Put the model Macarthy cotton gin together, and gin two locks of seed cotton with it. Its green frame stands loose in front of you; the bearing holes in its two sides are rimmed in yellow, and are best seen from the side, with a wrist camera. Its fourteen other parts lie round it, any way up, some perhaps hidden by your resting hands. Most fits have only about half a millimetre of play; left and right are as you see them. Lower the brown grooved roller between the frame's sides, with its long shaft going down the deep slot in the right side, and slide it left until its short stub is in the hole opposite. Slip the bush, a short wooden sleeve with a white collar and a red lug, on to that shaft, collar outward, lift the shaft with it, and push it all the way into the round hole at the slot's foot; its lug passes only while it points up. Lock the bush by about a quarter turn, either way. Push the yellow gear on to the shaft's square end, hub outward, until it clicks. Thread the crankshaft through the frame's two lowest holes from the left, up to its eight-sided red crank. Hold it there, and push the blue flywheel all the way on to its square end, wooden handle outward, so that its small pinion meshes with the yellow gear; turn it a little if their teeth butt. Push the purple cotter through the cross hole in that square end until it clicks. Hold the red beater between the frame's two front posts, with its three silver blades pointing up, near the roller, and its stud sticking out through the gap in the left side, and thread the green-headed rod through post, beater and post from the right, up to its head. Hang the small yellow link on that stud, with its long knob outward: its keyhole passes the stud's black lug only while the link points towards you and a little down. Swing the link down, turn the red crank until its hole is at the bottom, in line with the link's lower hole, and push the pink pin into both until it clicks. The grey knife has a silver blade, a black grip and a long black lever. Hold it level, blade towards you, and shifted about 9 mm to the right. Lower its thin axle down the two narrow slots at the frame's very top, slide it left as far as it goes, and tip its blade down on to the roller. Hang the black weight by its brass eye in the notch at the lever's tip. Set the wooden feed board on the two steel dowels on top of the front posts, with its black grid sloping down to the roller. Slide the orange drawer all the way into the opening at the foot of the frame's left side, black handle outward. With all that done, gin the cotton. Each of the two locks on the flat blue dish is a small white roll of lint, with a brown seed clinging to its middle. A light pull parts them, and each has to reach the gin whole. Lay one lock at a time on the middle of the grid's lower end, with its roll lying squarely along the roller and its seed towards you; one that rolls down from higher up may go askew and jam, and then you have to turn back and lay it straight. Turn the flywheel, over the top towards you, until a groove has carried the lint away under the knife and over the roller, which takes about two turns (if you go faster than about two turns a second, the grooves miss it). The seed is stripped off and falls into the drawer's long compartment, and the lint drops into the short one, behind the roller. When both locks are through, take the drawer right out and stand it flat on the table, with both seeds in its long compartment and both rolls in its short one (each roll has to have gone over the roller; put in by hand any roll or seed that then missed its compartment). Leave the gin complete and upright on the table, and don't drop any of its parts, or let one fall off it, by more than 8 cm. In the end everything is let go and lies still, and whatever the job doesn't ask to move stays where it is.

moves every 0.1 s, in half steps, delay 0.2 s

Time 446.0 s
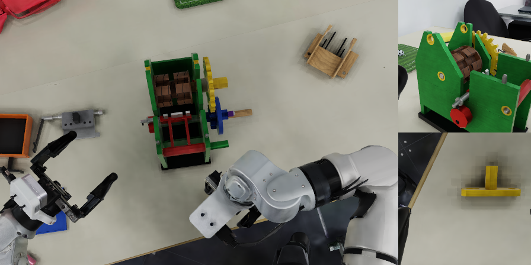C576 R508693267485597482429502571072e557647277 L455659285568493573574501432081e435644212

L491492502503492497500e500508492
L494496500e500508492
L500492500
L503486503
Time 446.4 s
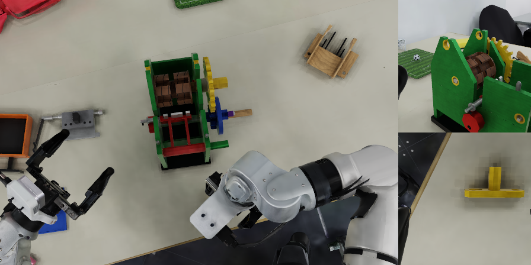C576 R508693267485597482430502571072e557647277 L453659285562491578578500438081e435644211

L500494500
hold
hold
hold
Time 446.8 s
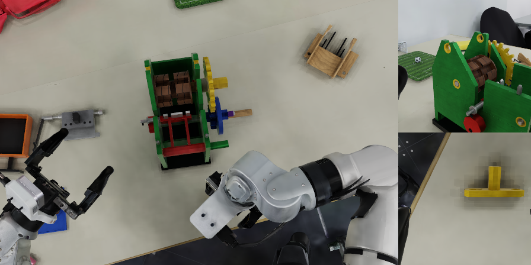C576 R508693267485597481430503571072e557647277 L454658286563489577578501437081e435644210

hold
hold
R490518505498500501460
R481534509496500505460
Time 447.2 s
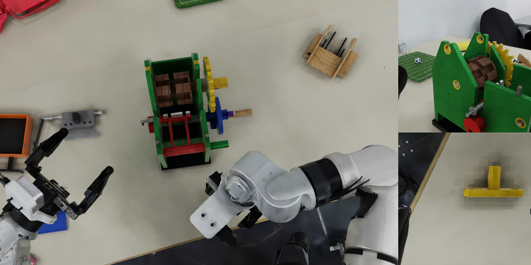C576 R508693267485597482430502571072e557647277 L454658286563489577578501437081e435645210

R474548511496500507469
R471546513498500508488
R478532510
R485528508
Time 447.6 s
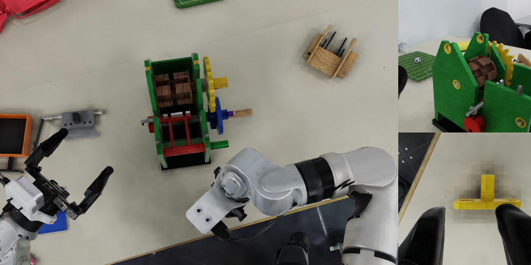C576 R505700268482596478430503572028e556651276 L454658286562489577578501437081e435644210

R488526505
R487528501499498504500
R489524501
R492516500
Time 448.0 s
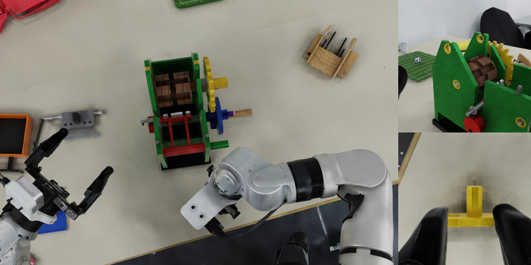C576 R503705269481596478431503572028e555654276 L454658286562489577578501437081e435644210

R492512498
R495514496
R495518496
R495518496
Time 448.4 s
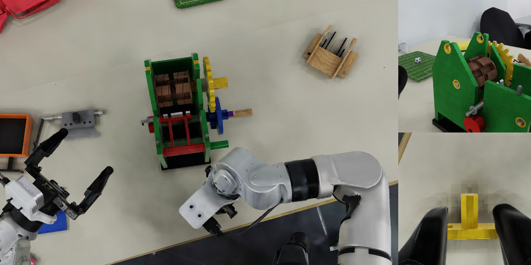C576 R502708269480595478431502572028e554656276 L454658286562489577578501437081e435644210

R495512496
R497504497
R497502497
R497500497
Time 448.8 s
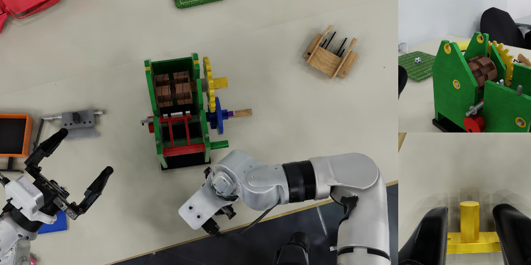C576 R502710269480595478431502572028e554657275 L454658286562489577578501437081e435644210

R497500497
R497500497
hold
hold
hold
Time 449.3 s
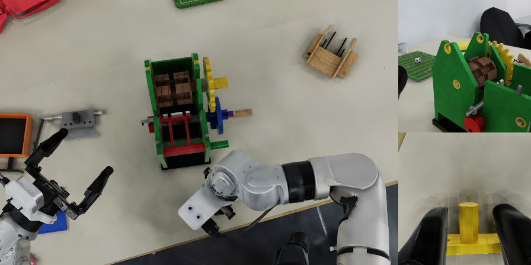C576 R502710269480595478430502572028e554657275 L454658286562489577578501437081e435644210

hold
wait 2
R500500500500500500471
R500500500500500500471
R500500500500500500485
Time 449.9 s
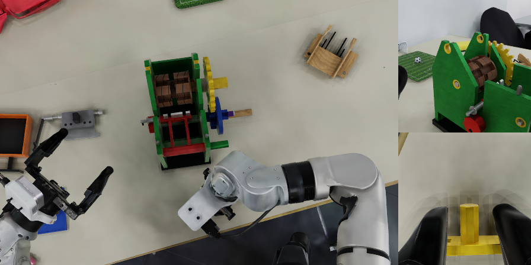C576 R502710269480595478430502571015e554657275 L454658286562489577578501437081e435644210

R500500500500500500491
R500500500500500500491
R500500500500500500491
R502490501
R502480499
R517462490
